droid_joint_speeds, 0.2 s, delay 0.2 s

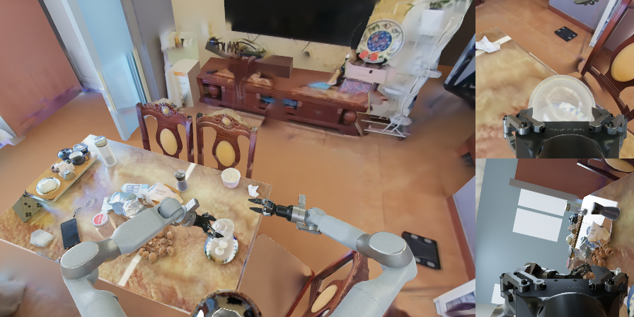R joints -150 -41 76 80 148 -26 -52, 574 -96 299, 32 95 -4, 21 -11 -97, 100. L joints -11 -45 68 -81 -64 30 40, 543 37 139, 9 -68 -73, -93 -31 17, 97. Camera -50 -9 1263, 68 -4 -73, -4 -100 1

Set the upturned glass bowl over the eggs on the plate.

[0.00, 0.00, 0.00, 0.00, 0.00, 0.00, 0.00, 0.00, -0.50, -0.35, 0.59, 0.00, 0.15, 0.11, 0.10, 0.26]
